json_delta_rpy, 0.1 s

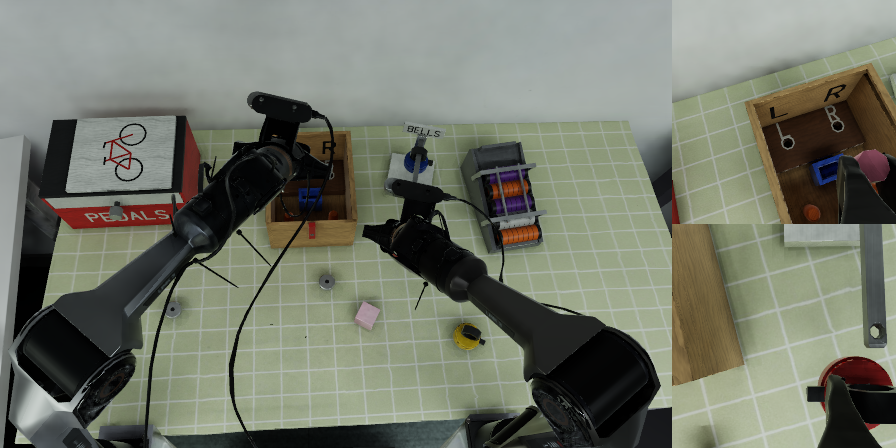R 332 -173 113, 42 -11 -90, -27 -96 0, 30. L 434 11 230, 63 -21 -75, -32 -95 -1, 15. Camera -1 -7 909, 41 -6 -91, -5 -100 4

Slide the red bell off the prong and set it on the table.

{"right": {"position": {"x": -2.7, "y": -14.1, "z": -3.9}, "rotation": {"roll": -0.1, "pitch": -0.2, "yaw": -1.5}, "grip": 0.19}, "left": {"grip": 0.00}}
